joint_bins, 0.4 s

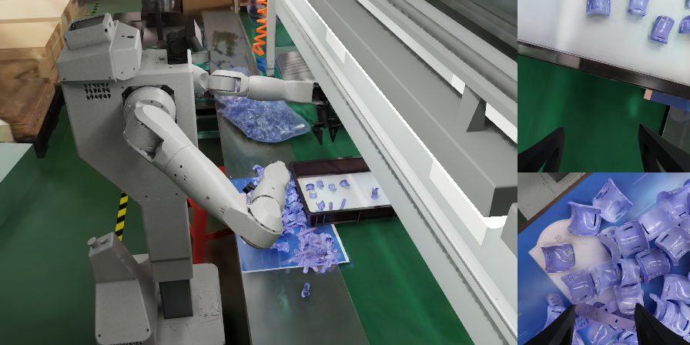R joints -59 -44 95 112 14 -16 71, 366 -50 83, -18 12 -98, 59 80 -1, 48. L joints 48 45 -48 -63 -4 20 75, 705 355 143, 10 -37 -93, -96 -27 0, 59. Camera 138 -1529 1304, 11 82 -56, 99 -14 0

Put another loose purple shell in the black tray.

145 120 120 140 152 147 138 140 128 128 128 128 128 128 128 172
